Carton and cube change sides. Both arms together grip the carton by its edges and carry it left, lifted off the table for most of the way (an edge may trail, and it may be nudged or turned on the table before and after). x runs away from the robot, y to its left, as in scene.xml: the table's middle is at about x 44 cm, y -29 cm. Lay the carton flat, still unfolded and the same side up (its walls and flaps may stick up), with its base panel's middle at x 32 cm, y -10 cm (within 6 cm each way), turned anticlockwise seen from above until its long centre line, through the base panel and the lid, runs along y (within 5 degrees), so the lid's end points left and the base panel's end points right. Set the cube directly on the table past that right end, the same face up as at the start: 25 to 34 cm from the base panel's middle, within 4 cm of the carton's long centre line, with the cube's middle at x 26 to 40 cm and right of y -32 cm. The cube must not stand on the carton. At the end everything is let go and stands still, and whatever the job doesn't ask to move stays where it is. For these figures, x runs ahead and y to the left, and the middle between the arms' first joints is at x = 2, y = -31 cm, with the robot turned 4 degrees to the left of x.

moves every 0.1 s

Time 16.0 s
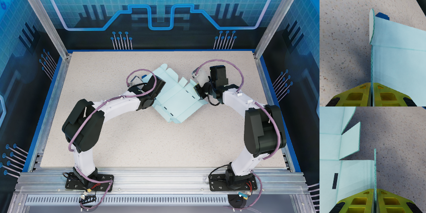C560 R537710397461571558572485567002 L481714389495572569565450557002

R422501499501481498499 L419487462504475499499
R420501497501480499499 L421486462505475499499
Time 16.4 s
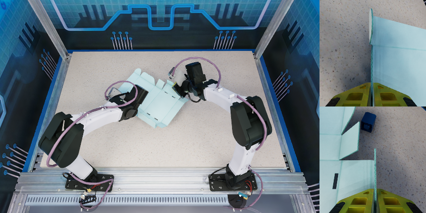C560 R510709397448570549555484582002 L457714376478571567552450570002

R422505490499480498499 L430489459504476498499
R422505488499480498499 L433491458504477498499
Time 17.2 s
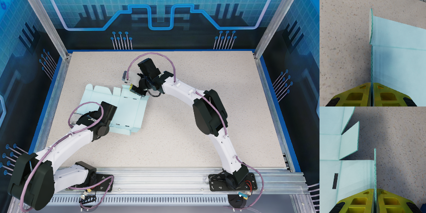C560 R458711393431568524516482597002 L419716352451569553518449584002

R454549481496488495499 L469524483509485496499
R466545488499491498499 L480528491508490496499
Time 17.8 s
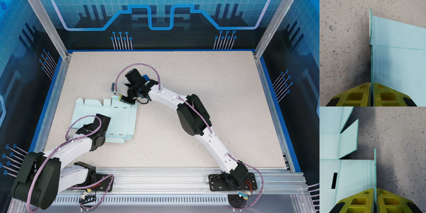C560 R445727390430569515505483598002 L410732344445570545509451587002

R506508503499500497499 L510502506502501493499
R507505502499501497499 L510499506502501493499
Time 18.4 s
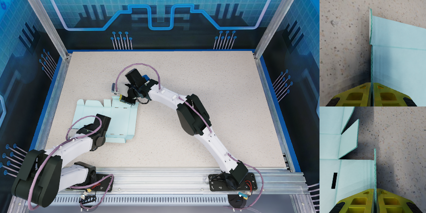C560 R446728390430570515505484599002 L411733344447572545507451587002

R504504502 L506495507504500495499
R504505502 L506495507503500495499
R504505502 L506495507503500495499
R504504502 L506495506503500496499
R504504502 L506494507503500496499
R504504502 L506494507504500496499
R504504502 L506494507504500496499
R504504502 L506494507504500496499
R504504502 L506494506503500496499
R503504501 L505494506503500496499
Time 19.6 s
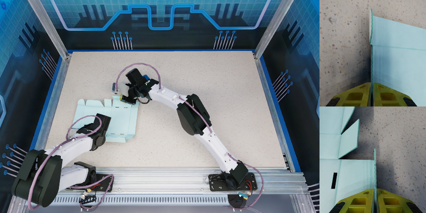C560 R446728390431570515505484599002 L412733345448572545507451587002

R501503499 L504495505503500497499
R501503500 L504495505503500497499
R501503499 L504495505503500497499
R501503499 L504495505503500497499
R501503499 L504495505503500497499
R501503499 L504495505503500497499
R501503499 L503495504503500497499
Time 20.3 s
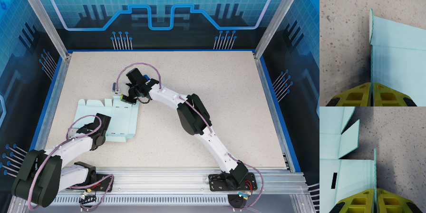C560 R447728391431570515505484599002 L412732345448572546506450586002

R500503498 L502496503502500498499
R499503497 L502498502
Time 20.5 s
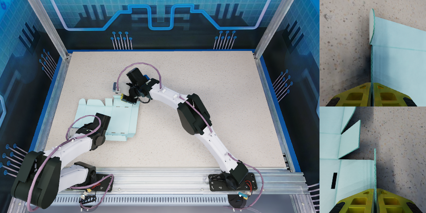C560 R447728391431571515505484599002 L413732346449572547506449586002

R498503496
R498503495
R498503495
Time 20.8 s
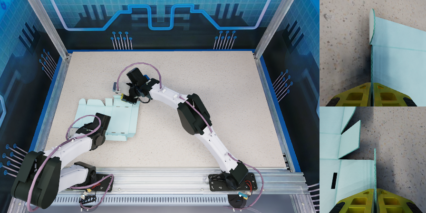C560 R447728391431571515505484599002 L413732346449572547506449586002

R498503495499500500540 L500499501501500499529
R498503496499500500540 L500499501501500499529
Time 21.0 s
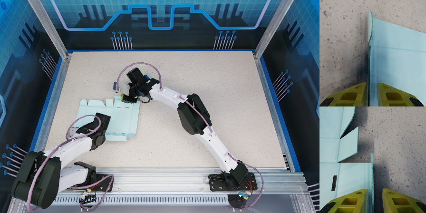C560 R447728392431571517507484598028 L413732346451574547505449586020

R498503494499499500530 L499499500500500501519
R498504493499498499506 L496497500
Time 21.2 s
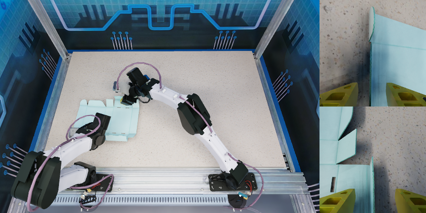C560 R447728393431570517508484598044 L414732346452574547504449586030

R498504492499497499500 L495497500501499504500
R498504492500497499500 L495497500501499504500
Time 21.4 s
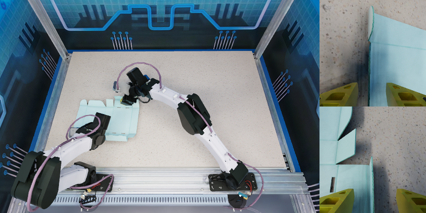C560 R447728393431570518508484598045 L414732346452574547504449586030

R498504492500497499500 L495497499500499504500
R498504492500497499500 L494498499500500504500
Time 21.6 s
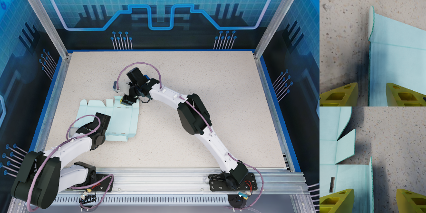C560 R447728393431570518509484598045 L414732346453574547503448586030

R495466488503498502509 L490482494502499507509
R491428485506499505509 L486467489505497510509
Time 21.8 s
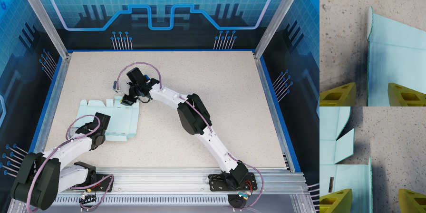C560 R447727393432570519510483598052 L414730346453574548503447585036

R502417480505501503519 L493455486502504508520
R512412475503503500515 L500452484496511507516
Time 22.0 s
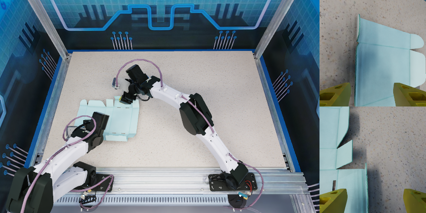C560 R447721393431570521512482598061 L415725346454572552503442582046

R537425482503511503512 L509465511492520510510
R561453489502518505500 L517481538490528513500
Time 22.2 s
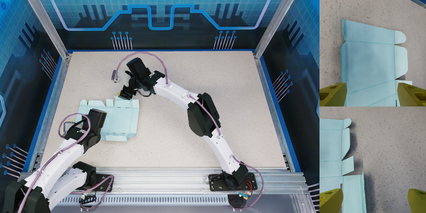C560 R452704390430566528519479596071 L418714348459571558512442580055

R578486491499522504500 L524494556489535516500
R579492500500524506500 L530496566491540515500
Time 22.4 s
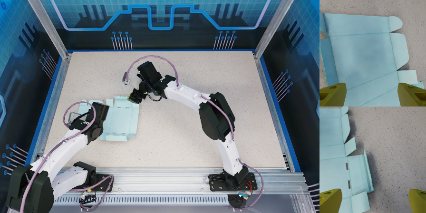C560 R466705388435568533530483594072 L422716354464575556529452583055

R576488502502525507500 L533489567497543514500
R572481498504524508500 L535483566501544514500
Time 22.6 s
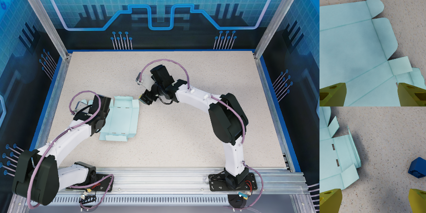C560 R480707388441569541544485588072 L427716363473576559547457577055

R570477495505523508506 L534486562502545515500
R571479494505523508506 L534490559502545516500
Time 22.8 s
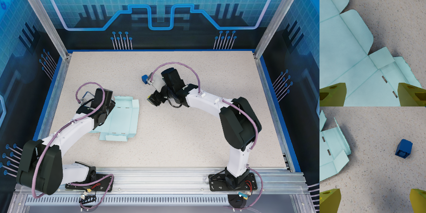C560 R492706387444567549556486582076 L433715371483576562564461566055

R574483495504524507506 L533491557504544516505
R575489494503524506500 L533491557505545516505
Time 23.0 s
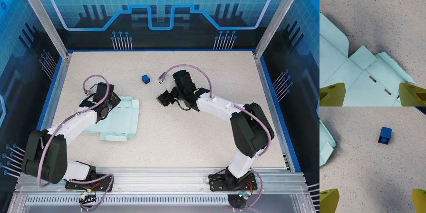C560 R504704387450565557567488573080 L438715378493577563579465551058

R575491492502524506500 L533491557507545516500
R575493491502523505500 L533491557508545516500
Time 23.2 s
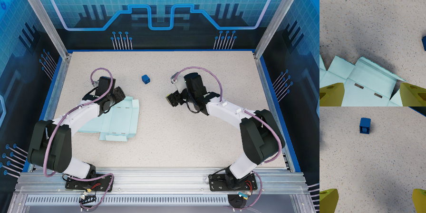C560 R517704387457564563577490563080 L443715386502577564589470533059

R576496488501523504500 L533495552507545516500
R577499485500523503500 L532500548506545516500
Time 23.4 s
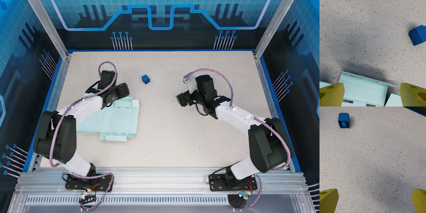C560 R530704386465563569586492551080 L448714394511577563596475513059

R577505481498522501506 L531502545506545515500
R576510478495522501506 L529506543506545515500
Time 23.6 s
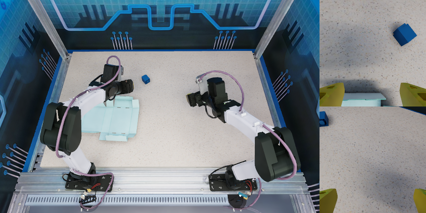C560 R543703386474563573592493538084 L454714401521576562598479492059

R570510477494519503506 L529506542507545514505
R563511476494516505500 L529507542508546513505
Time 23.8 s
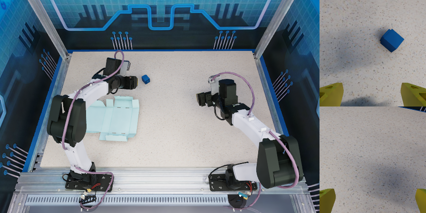C560 R557703385484562576597495525088 L459713409530575559595485471063

R561511476495516505500 L529510540509546512500
R560511477495516505500 L529514539509545511500
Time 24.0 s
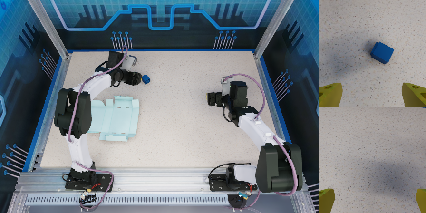C560 R569703383493562578599498511089 L464713417539574555587490451064

R554509480497514504500 L525521533508541509500
R547507483498512504500 L521526527507537508500
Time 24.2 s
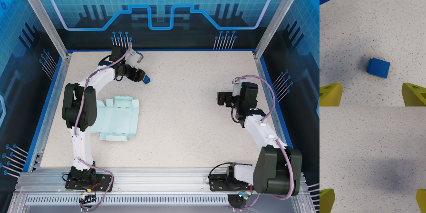C560 R581703382502562578600499499089 L469714423547573550576495435064

R532507488498507503500 L513529517505529506505
R522506494499504503500 L508528512504523505505
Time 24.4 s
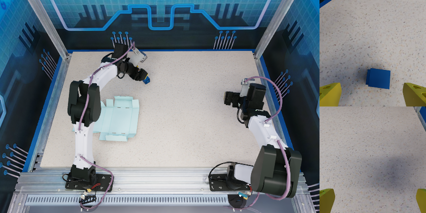C560 R589703381507562578600500491089 L473716427552573545567498426067

R506511495496498501500 L507522504502515503500
R496516497493494500500 L509517500500510501500
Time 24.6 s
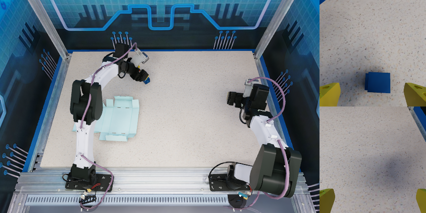C560 R591703381509563577599501488089 L474718427554573542563499422068

R490514498494492500500 L505514498500506501500
R490508497496492500500 L503513500500505501500
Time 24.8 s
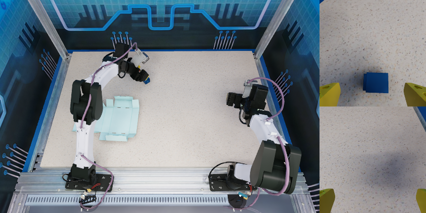C560 R591706381508565575599501488089 L474718427555573541561498421068

R490502497497492499500 L501514501500504501500
R490501497498493499500 L501514501500504501500
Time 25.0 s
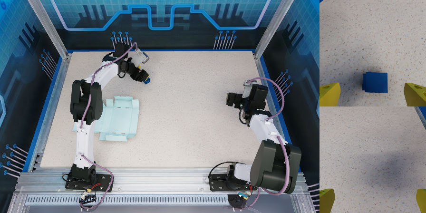C560 R591706381508565575599501488089 L474717427555573541561498421068

R491501497498493499500 L500515502501503502500
R491502497498493499500 L500515502501503502500
R491502497498493499500 L500515502501503502500
R491502497498493499500 L500515502501503502500
R490502497498493499500 L500515502501503502500
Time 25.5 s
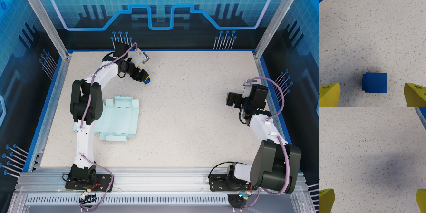C560 R591706381508565575599501489089 L475717427555573540561498421068

R491502497498493499500 L500516502501503502500
R492502496498494500500 L500514502500503501500
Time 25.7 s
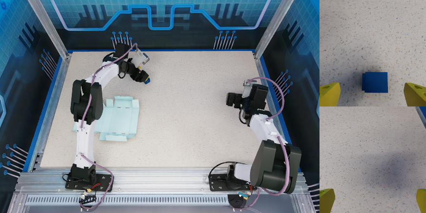C560 R591706381507565576599501490089 L475719426555573540560498420068

R492502496498494500500 L500511502
R493502496498495500500 L500505502
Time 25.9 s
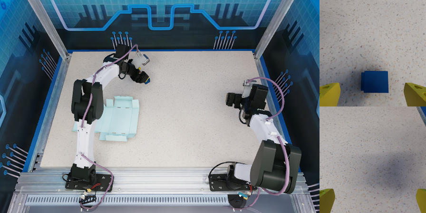C560 R591706381506565576600501491089 L475721426555574539559498420068

R493502496498495499500 L500502503
R494502496498496499500 L500502503
R494502496498496499500 L500502503
R494502496498496499500 L500502503
R494502496498496499500 L500502503
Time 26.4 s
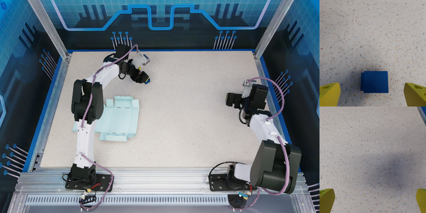C560 R591706381506565575600501491089 L475721426555574539559498419068

R494502496498496499500 L500502503
R494501497498496500500 L500502503
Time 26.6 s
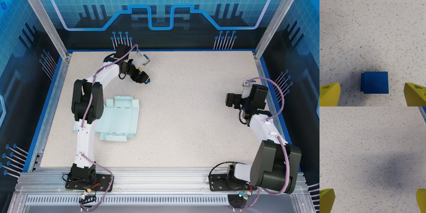C560 R590707381506566575600500492089 L475721426555574538559498419068

R495500498499497500500 L499501502
R497499499 L499500502
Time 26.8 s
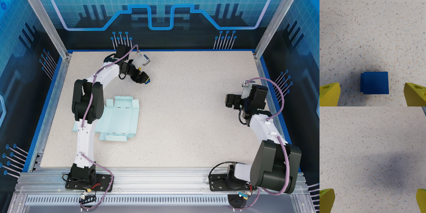C560 R590708380505567574600500493089 L475721426556574538558498419068

R498497500 L499499502
R498497500 L499499502
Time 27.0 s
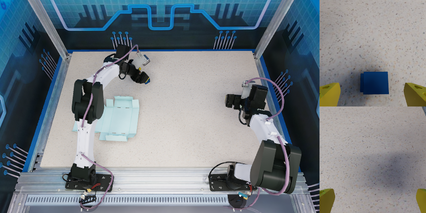C560 R590708380505567574600500493089 L475721426556574538558498419068

R498497500 L499499502
R498497500 L500499502
R498497500
R498497500
R498497500
R499497500
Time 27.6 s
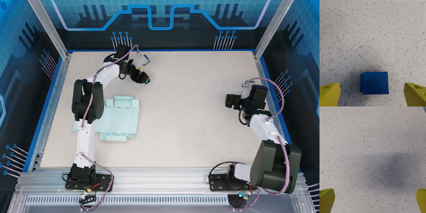C560 R590708380504567574600501494089 L475721426556574538558498419068

R499497500
R500497500
R500497500 L499515504504498501496
R500497500 L499531507506497502500
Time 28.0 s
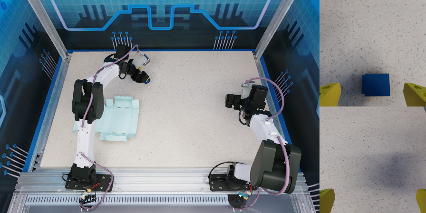C560 R590708380504567574600501494089 L475722427556572540558500419066

R499497500 L498543507504497503500
R499497500 L498548506502496504500
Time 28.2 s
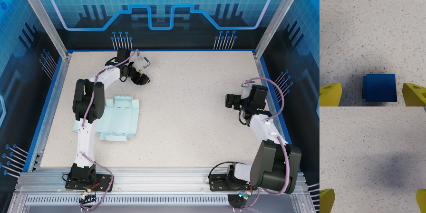C560 R589707380504567574600501494089 L475728428556572541559501419065

R500497500 L499538505501496504500
R500498500 L499528502501497503500
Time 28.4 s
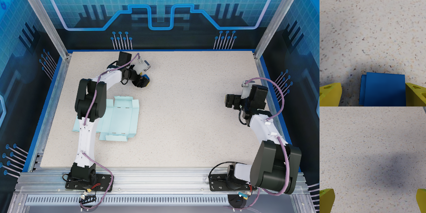C560 R589707380504567574600501494089 L475734429554573542559502419065

L503512498499499501500
R500498500 L506504493496501499500
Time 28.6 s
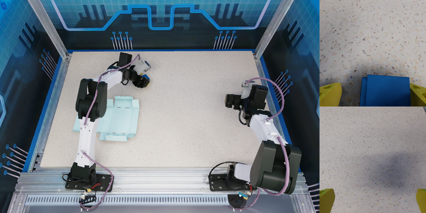C560 R589707380504567574600501494089 L475735430554572542559503419065

R500498500 L505503491495501499500
R500498501 L505503491496501499500
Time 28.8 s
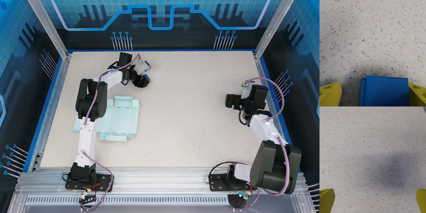C560 R589707380504567574600501494089 L475735430555572542559502419065

R500498501 L504504492496500500500
L503505492496500500500
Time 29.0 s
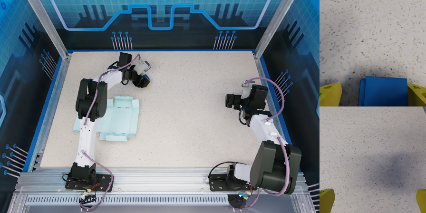C560 R589707380504567574600501494089 L476734430556572542558502419065

L503505492496500500500
L502505492496500500500
L502505492496500500500
L502505492496500500500
L502505492496500501500
L502505492496499501500
L502505492496499501500
L501505493496499501500
